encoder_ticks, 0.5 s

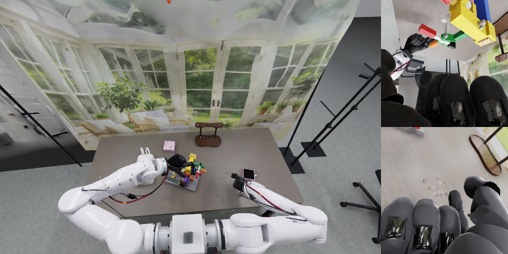R joints -67 -5 21 -108 119 1 -20, 407 -325 113, 88 47 -3, 1 4 100, 17, tips -14 -138 204, -3 -155 195, -10 -118 108, 4 -116 106, 15 -113 97. L joints 0 -26 5 -127 3 -5 -12, 336 -4 358, -34 -48 -81, 71 -69 11, 48, tips -28 130 200, -12 177 193, -8 128 111, 4 125 96, 20 119 86. Camera -103 -8 1268, 65 -3 -76, -5 -100 -1
1285,1987,2292,814,3400,2056,1821,17,-14,-138,204,-3,-155,195,-10,-118,108,4,-116,106,15,-113,97,2052,1752,2107,600,2087,1993,1913,48,-28,130,200,-12,177,193,-8,128,111,4,125,96,20,119,86

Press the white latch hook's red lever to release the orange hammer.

1285,1987,2292,814,3400,2056,1821,19,-14,-138,204,-3,-155,195,-10,-118,108,4,-116,107,15,-113,96,2046,1874,2109,564,2092,1911,1909,50,-28,130,200,-12,176,192,-8,128,111,4,125,96,20,119,86
